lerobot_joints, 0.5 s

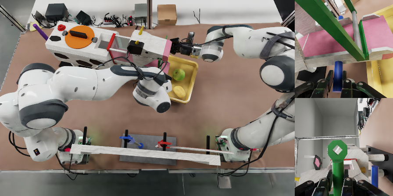R joints 13 20 10 -122 121 114 -60, 561 -83 280, 26 97 0, 0 0 -100, 21. L joints -59 22 -14 -113 73 114 -88, 386 12 195, 78 18 -60, -20 -83 -52, 18. Camera -85 10 1040, 35 2 -94, 0 -100 -2
{"right_j1.pos": 13.0, "right_j2.pos": 20.0, "right_j3.pos": 10.2, "right_j4.pos": -122.3, "right_j5.pos": 121.2, "right_j6.pos": 113.6, "right_j7.pos": -60.4, "right_grip.pos": 25, "left_j1.pos": -58.5, "left_j2.pos": 22.3, "left_j3.pos": -13.6, "left_j4.pos": -112.9, "left_j5.pos": 72.9, "left_j6.pos": 113.6, "left_j7.pos": -87.9, "left_grip.pos": 21}

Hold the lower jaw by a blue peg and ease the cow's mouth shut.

{"right_j1.pos": 13.0, "right_j2.pos": 20.0, "right_j3.pos": 10.2, "right_j4.pos": -122.3, "right_j5.pos": 121.2, "right_j6.pos": 113.6, "right_j7.pos": -60.4, "right_grip.pos": 0, "left_j1.pos": -58.7, "left_j2.pos": 27.1, "left_j3.pos": -13.2, "left_j4.pos": -111.6, "left_j5.pos": 73.0, "left_j6.pos": 111.2, "left_j7.pos": -86.4, "left_grip.pos": 0}
